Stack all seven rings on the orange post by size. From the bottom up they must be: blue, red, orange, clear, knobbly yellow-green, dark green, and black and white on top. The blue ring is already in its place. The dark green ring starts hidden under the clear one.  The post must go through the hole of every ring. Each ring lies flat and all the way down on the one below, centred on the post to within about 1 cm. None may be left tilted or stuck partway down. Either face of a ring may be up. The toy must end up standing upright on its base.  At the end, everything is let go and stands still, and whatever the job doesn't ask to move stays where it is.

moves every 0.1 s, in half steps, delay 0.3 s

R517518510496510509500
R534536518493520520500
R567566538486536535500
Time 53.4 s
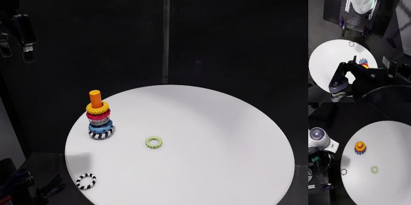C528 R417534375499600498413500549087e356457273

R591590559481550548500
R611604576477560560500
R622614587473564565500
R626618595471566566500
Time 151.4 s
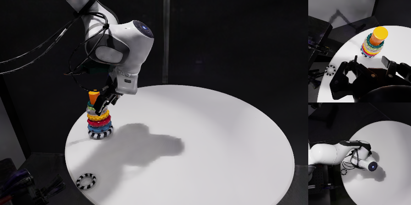C528 R453593417454586523545500589082e414459342

R482542328503498492500
R482540331503498492500
R478540353503498492500
R475544374503500492500
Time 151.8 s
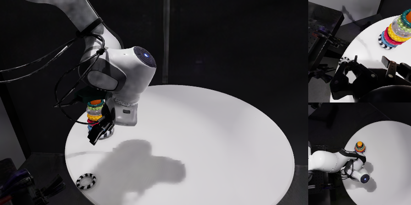C528 R453605392452585520543503590082e417459338

R469544422503500492500
R467548458503498492500
R470544483500496493500
R475542496500496493500
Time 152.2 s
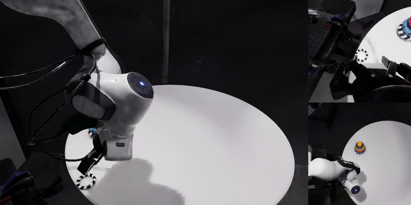C528 R451614367452585521543502590082e420459334

R481534498499496494500
R485526496499496494500
R492518494500496493500
R496510495500498493500
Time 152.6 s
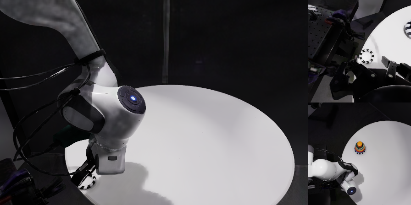C528 R447619364452585522544501590082e422460335

R499508494500498493500
R499506494500498493500
R498506493500496493500
R498506493500496493500
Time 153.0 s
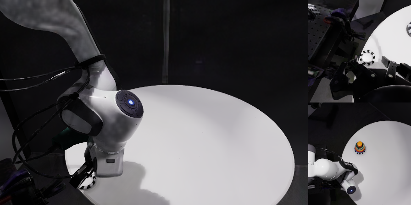C528 R446621365452585522544501590082e423461336

R496506492499498494500
R493504492
R494500495
R496498499
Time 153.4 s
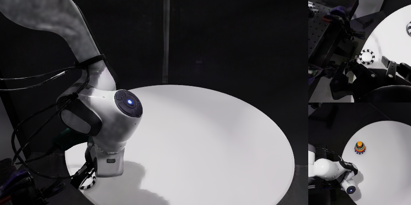C528 R447622365453586522543500590082e423461336

R499496502
R500496503
R500496503
R502494501
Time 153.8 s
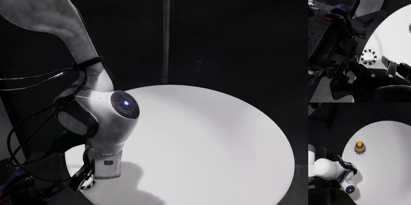C528 R446623363454586521543500590082e423461336

R500494500
R500494500
R500494500
R500494500
R500496500
R500496500
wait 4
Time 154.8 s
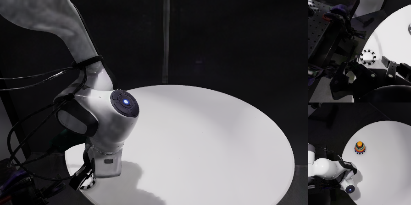C528 R446622364455587521542500591082e422461336

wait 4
R496508502
R492518504
R489522504
R489528504
R493530502
R493532502
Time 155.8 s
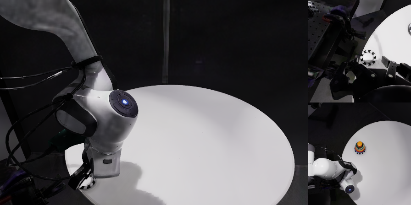C528 R445622364455586522544500590082e422461336

R497532500
R498530499
R500526500
R502524501
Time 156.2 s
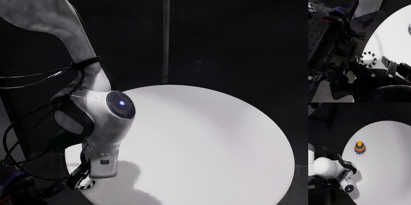C528 R444623365455586523544500590082e422461337

R502524501
R502522501
R503516502
R508510503
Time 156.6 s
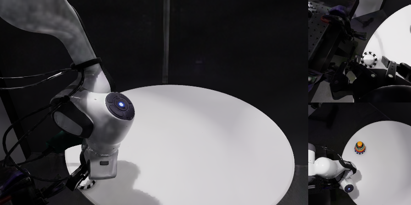C528 R443624364455587522544500590082e423462337

R508504503
R506498502
R503496500
R500494500
